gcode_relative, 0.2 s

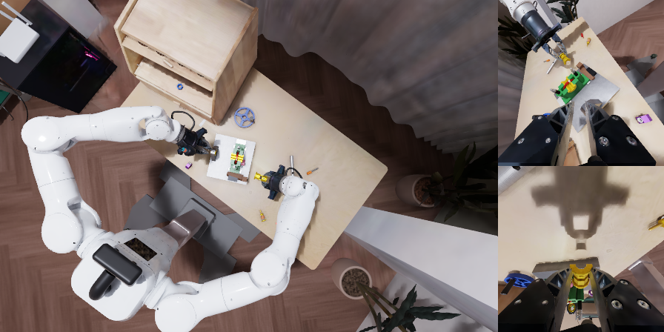R 469 -197 88, -13 49 -86, -97 -25 0, 26. L 427 64 174, 9 -63 -77, -89 30 -35, 16. Camera 429 -148 1280, 4 3 -100, 58 -81 0

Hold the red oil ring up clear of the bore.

T1 G91 G1 X9.6 Y24.7 Z6.3 A0.0 B0.0 C2.4 S0.0
T2 G91 G1 X3.9 Y-8.3 Z0.7 A2.3 B-2.3 C-3.2 S16.0
